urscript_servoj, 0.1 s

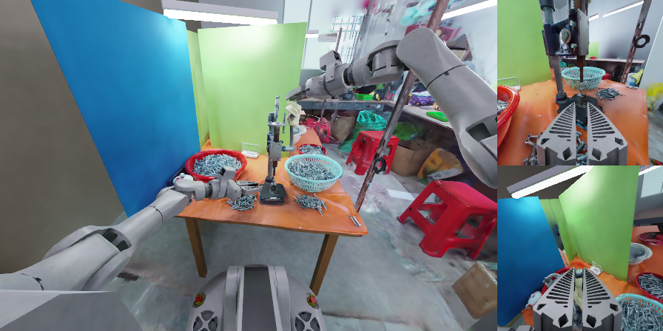R joints -15 -42 -32 -77 77 -61 2, 543 -140 464, 75 55 -38, 48 -84 -26, 18. L joints 51 24 34 -58 -25 2 -44, 444 -10 89, 51 -81 -30, -85 -53 0, 25. Base. Camera -242 23 594, 87 1 -50, 1 -100 0
servoj([-0.2535, -0.7266, -0.5633, -1.3378, 1.3512, -1.0719, 0.0392]) # right
rq_move(216) # right
servoj([0.8917, 0.4171, 0.6019, -1.0087, -0.4296, 0.0300, -0.7674]) # left
rq_move(201) # left
set_base([0.000, 0.000, 0.0000])

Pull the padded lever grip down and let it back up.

servoj([-0.1894, -0.6885, -0.6179, -1.2337, 1.2944, -1.0697, 0.0946]) # right
rq_move(215) # right
rq_move(199) # left
set_base([0.000, 0.000, -0.0002])
